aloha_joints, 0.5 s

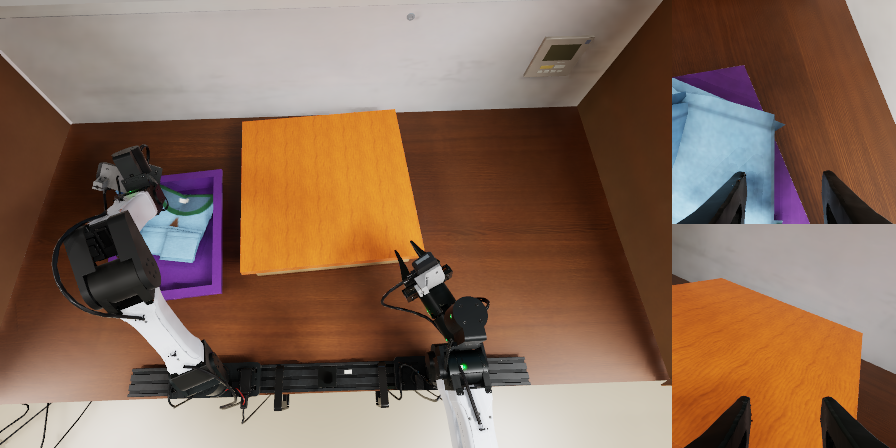R joints 3 1 2 -3 -23 -15, 229 -173 203, 90 43 -4, 42 -87 24, 35. L joints 20 118 73 5 -16 -54, 494 479 94, 60 51 -62, 80 -31 52, 38. Camera -33 -29 918, 42 0 -91, -3 -100 -1
[0.356, 2.056, 1.281, 0.083, -0.284, -0.937, 0.40, 0.048, 0.017, 0.030, -0.047, -0.402, -0.255, 0.37]

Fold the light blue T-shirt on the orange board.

[0.387, 2.096, 1.283, 0.109, -0.214, -0.916, 0.41, 0.048, 0.017, 0.030, -0.047, -0.402, -0.255, 0.37]
